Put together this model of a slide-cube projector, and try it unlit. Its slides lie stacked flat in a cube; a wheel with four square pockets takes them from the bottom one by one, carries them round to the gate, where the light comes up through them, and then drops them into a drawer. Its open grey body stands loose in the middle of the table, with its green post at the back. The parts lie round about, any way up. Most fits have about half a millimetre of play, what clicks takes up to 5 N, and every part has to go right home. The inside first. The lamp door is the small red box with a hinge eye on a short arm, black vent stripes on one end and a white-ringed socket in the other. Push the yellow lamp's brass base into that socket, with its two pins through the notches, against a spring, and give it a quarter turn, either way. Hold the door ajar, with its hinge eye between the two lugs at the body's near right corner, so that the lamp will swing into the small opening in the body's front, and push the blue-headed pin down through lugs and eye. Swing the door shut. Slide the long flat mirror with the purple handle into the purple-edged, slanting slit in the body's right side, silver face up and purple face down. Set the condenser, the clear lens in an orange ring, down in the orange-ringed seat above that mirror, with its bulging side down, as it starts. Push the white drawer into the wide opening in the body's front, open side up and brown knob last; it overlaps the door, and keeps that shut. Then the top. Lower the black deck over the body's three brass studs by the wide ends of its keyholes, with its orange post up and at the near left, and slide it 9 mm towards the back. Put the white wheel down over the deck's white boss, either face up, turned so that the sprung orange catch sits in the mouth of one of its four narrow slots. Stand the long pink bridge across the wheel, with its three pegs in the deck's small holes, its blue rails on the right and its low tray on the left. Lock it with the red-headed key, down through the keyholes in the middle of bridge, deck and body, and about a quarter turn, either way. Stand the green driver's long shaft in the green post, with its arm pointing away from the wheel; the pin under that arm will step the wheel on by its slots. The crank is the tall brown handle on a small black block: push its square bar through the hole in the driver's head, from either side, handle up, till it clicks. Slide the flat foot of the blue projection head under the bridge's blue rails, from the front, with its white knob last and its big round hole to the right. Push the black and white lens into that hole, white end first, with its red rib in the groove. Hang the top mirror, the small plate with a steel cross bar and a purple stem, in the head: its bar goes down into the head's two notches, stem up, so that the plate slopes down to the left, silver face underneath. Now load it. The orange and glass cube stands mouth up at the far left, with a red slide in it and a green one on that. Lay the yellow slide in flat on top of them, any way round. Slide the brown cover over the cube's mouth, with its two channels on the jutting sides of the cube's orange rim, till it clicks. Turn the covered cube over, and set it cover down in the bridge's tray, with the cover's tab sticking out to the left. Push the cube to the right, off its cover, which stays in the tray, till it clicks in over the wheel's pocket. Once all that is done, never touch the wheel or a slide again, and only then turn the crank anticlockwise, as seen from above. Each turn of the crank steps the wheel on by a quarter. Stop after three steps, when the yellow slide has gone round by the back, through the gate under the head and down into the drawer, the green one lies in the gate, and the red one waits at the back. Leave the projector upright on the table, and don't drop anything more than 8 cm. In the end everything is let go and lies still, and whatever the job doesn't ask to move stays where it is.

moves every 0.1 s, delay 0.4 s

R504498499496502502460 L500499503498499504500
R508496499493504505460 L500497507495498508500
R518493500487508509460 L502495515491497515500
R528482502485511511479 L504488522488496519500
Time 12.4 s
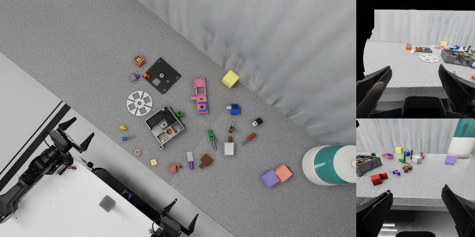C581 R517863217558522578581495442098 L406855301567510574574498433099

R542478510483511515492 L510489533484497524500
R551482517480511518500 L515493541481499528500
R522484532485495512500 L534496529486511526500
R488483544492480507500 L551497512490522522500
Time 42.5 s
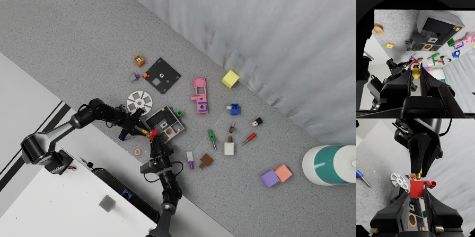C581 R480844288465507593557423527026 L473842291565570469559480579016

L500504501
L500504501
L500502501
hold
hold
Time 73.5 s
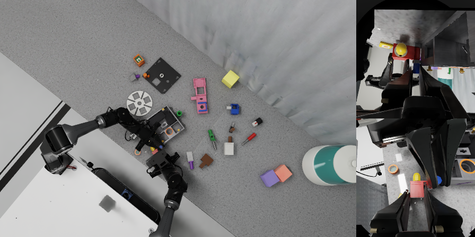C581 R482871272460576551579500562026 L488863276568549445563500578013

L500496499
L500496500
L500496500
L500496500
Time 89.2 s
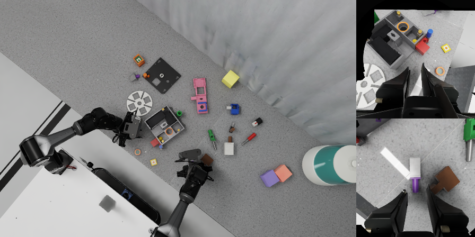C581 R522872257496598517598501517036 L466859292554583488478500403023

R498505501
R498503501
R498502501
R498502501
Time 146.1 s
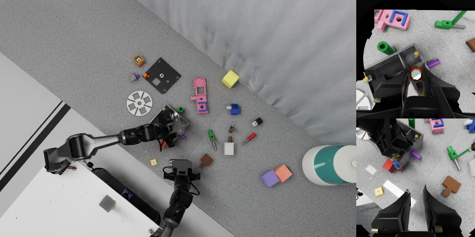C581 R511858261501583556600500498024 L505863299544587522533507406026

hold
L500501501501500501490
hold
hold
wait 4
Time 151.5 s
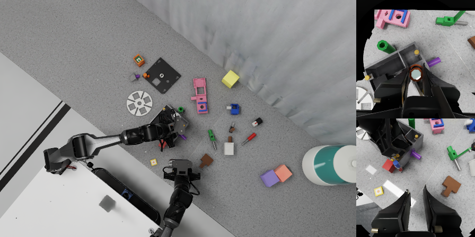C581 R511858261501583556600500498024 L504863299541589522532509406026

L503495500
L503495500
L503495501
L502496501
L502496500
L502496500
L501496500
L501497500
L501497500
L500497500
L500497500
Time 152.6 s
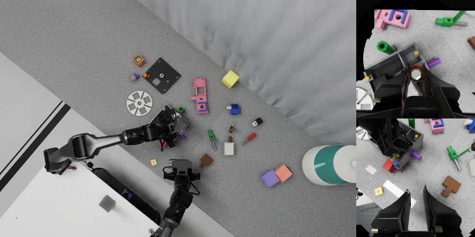C581 R511858261501583556600500498024 L505863299541588522532509406026

L500498500
L500498500
L500498500
L500498500
L500498500
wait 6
L500500501501500500490
L500501502503500499490
hold
L500502501
L499504501
L499505500
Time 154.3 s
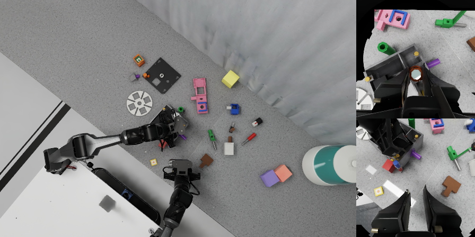C581 R511858261501583556600500498024 L505863299542588523532509406026

L499505500
L500503500
hold
hold
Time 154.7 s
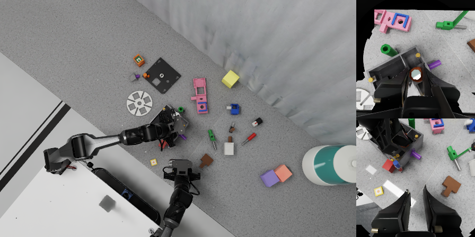C581 R511858261501583556600500498024 L505862300543587524532510406026

hold
L500501498
L501501497
L501501497
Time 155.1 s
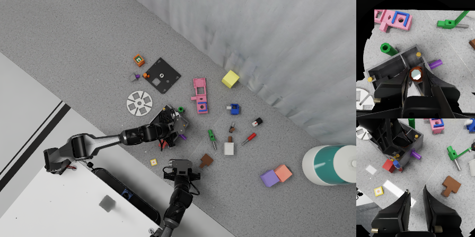C581 R511858261501583556600500498024 L505863300543587525533510406026

L500501498
hold
hold
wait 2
L500500500500501501514
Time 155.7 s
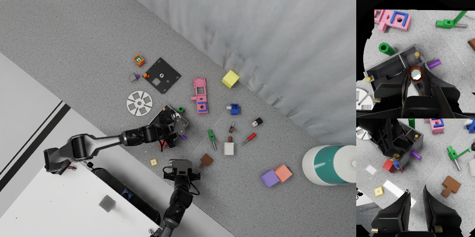C581 R511858261501583556600500498024 L505863299543587524533510406026

L500500500500501501511
L500499500500501500508
hold
hold
hold
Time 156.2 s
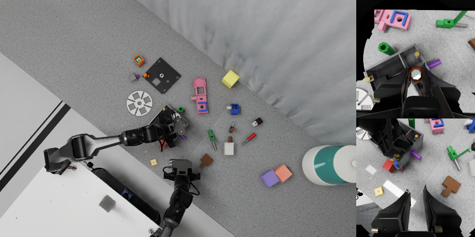C581 R511858261501583556600500498024 L505863300543587524533510406036

hold
hold
hold
hold
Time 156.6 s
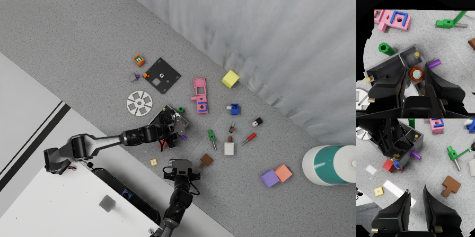C581 R511858261501583556600500498024 L505863300543587524532511406035

L498494499
L496488498
L493479496
L492470495
L494476495
L497486496
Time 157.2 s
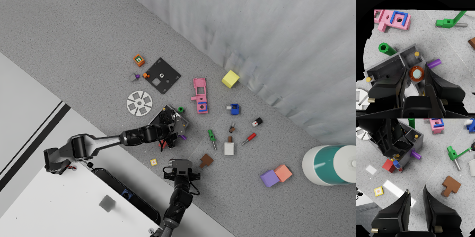C581 R511858261501583556600500498024 L504863299542587524532511406035

L499496496
L501500497
L501500497
L501500497
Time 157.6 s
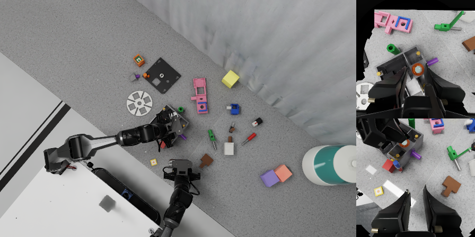C581 R511858261501583556600500498024 L502855299543587525533511406035

hold
hold
hold
hold
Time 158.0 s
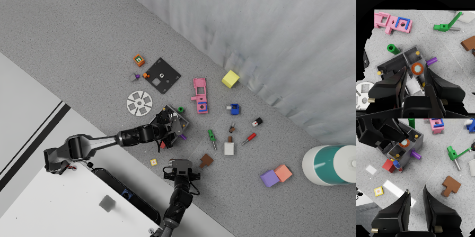C581 R511858261501583556600500498024 L503855298543587525532511406035

R506500504499496500500 L502500503498498498465
R512499508497492500500 L504501506497495496465
R522499515497485500500 L506502509494492494480
R527498520497480500500 L507504512493489492500
R529498521499477500500 L505511512494490494500
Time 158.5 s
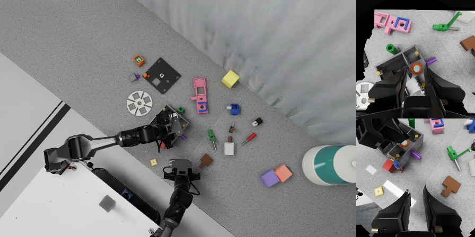C581 R511858261501583556600500498024 L503855298543587524532510406021

R528497521500476501500 L503517510496493496500
R521497516502479502500 L501513506498496498500
R514496512503482502500 L501507504499498498500
R503495506502489503500 L501502504
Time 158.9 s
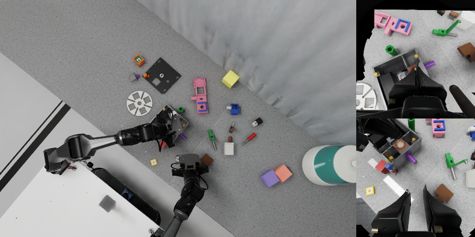C581 R520858268492585553599499516024 L505856300546586523539503408000

R496494502502494503500 L500501504
R492493499501497504500 L500500504
R491493498501498504500 L500500504
R492493498501498504500 L500499504
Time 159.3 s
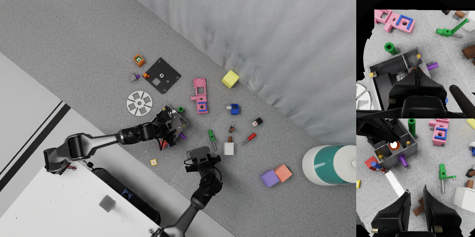C581 R528859273483584552594497535024 L505859300547586523541502409000

R492493499501498503500 L500499502
R493493499501499503500
R496495499
R497496499
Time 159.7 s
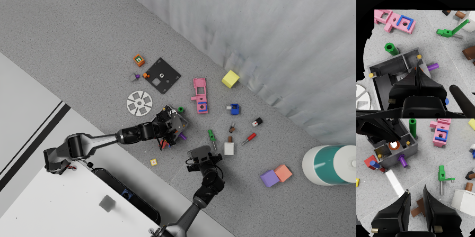C581 R528859273482584551593499536024 L505859301547585523542501409000

R499496500
R499497500
hold
hold
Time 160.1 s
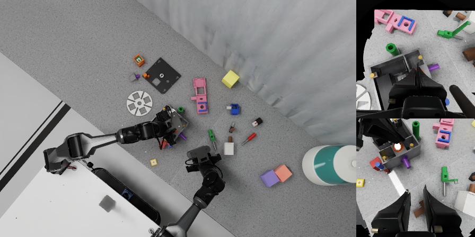C581 R527858273479583551593501537024 L505859301547585523542501409000

hold
hold
L500502500
L500503501
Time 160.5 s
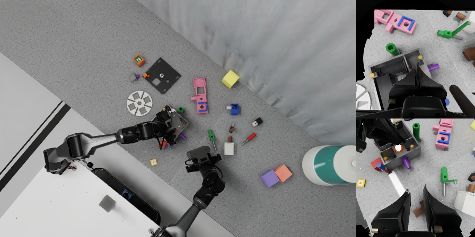C581 R527858273479583552593500537024 L505859301547585523542501409000

L500504501
L500504501
L500504502
L500504502
L500504502
L500505501
L500504501
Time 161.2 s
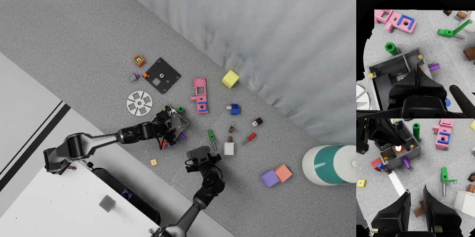C581 R527858273479583552593500537024 L505860301547585523542501409000

L500504501
L500505501
L500506501
L499507501
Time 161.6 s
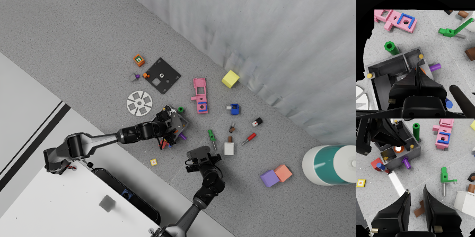C581 R527858273479583552593500537024 L505861301548585523542501409000

L499507501
L499506501
L499505501
L499505501
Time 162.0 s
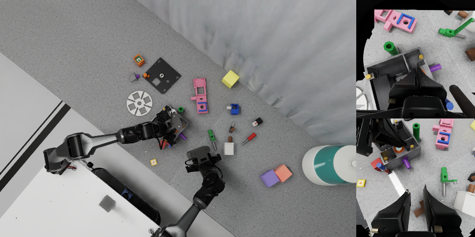C581 R527858273479583552593500537024 L505862301548585523542501409000

L499505501
L499505501
L499505501
L499505501
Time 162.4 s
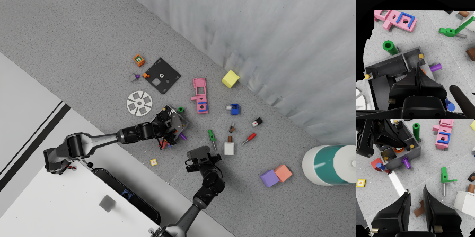C581 R526858273479583552593500537024 L505863301548584523542500409000

L499504501
L499504501
L499504501
L499504501
L499504500
L499504500
L499503500
L499503500
L499503500
L499503500
L499503500
L499503500
L499502500
L499502500
L499502500
L499502500
L499502500
L499502500
L499497500
L499492500
L499487500
L499483500
L500484500
L501484500
L503484500501500497500
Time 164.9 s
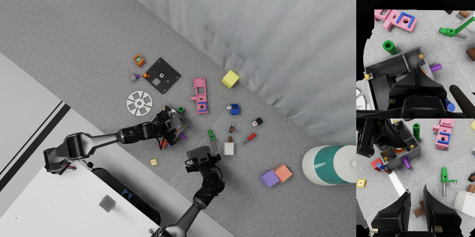C581 R526858273479583552593500537024 L505863301547585523543500410000

L504484499501500497500
L504484499501500497500
L504484499501501496500
L504485499501501496500
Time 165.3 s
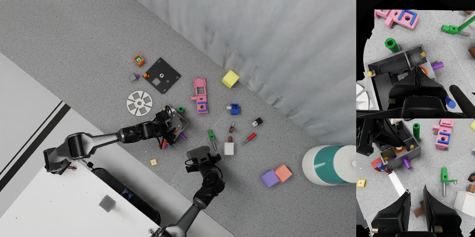C581 R526858273479583552593500537024 L504863302545587523543501410000

L504486499501501496500
L504487499501501496500
L503490500
L502494500
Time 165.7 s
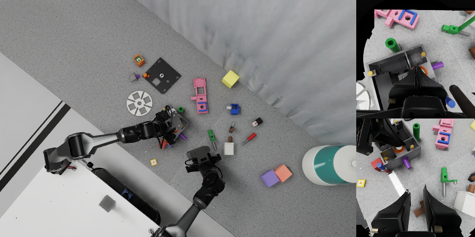C581 R526858273479583552593500537024 L504863302544587523543501410000

L502498500
hold
hold
hold
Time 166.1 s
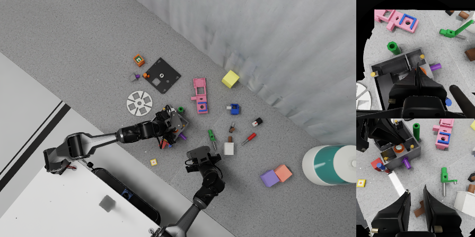C581 R526858273479583552593500537024 L504860302547585523543501410000

hold
L498496499
L496491498
L494485497
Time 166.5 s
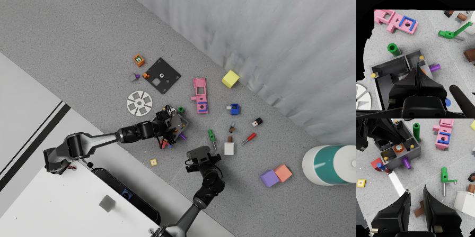C581 R526858273479583552593500537024 L505859302548585523543500410000

L492481497
L493486498
L494493498
L496499499
L497502500
L498503500
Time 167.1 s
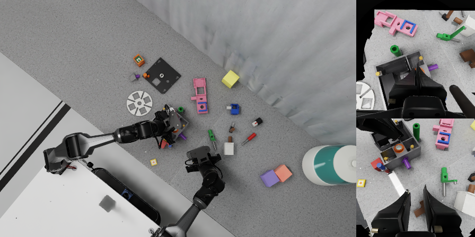C581 R526858273479583552593500537024 L503853301549584523543500410000

L498503499
L498502499
L499502500
hold
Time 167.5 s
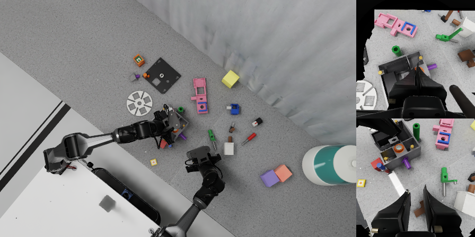C581 R526858273479583552593500537024 L503853301548584523543500410000

hold
hold
L505507494500501501500
L509513487500503501500
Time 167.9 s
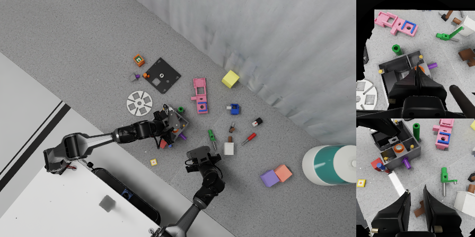C581 R526858273479583552593500537024 L503853301548585523543500410000

L509520487500503501500
L507525489
L505520494
L503513497
L502507498
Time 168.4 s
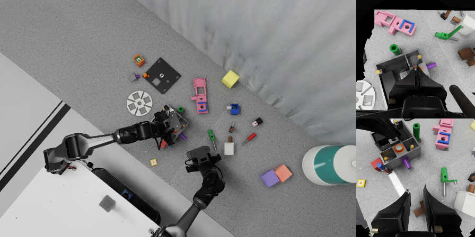C581 R526858273479583552593500537024 L504855299547585522541501409000

L501505499
L501505499
L501505499
L501504499
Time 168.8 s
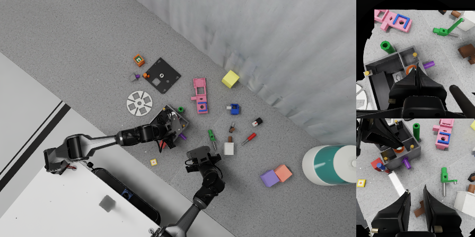C581 R526858273479583552593500537024 L505859298548585521540500409000

L500502499
hold
hold
hold
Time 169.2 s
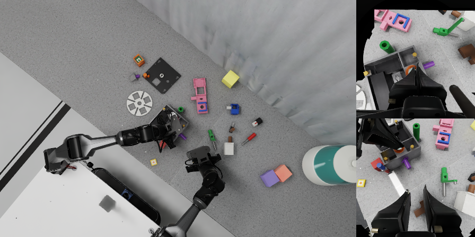C581 R526858273479583552593500537024 L505860297548585521541500409000

hold
L500501500
L500503500
L501504500
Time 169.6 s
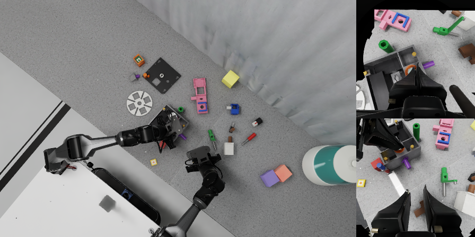C581 R526858273479583552593500537024 L505860297548585522541500409000

L501504500
L501504500
L500504500
L500504499
L500504499
L500504500
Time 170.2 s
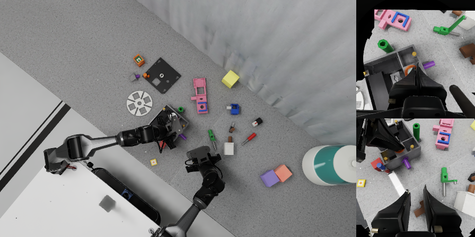C581 R526858273479583552593500537024 L505861297548585522541500409000

L500504500
L500505500
L500504500
L500503500
